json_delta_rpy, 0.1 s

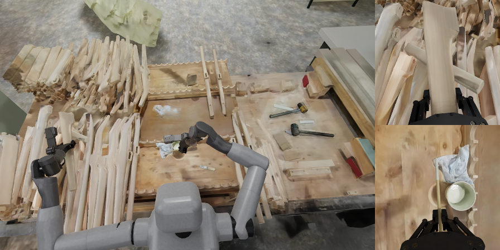R 445 6 155, 14 38 -91, 98 6 17, 6. L 455 609 266, 78 21 -59, 26 -97 -1, 45. Camera -95 -15 1206, 56 -3 -83, -5 -100 0

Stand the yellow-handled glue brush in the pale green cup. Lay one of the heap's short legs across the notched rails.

{"right": {"position": {"x": 14.9, "y": -16.8, "z": 4.0}, "rotation": {"roll": -2.4, "pitch": -0.8, "yaw": -1.0}, "grip": 0.00}, "left": {"position": {"x": 1.0, "y": -8.9, "z": 7.7}, "rotation": {"roll": -0.3, "pitch": -0.3, "yaw": -0.5}, "grip": 0.00}}
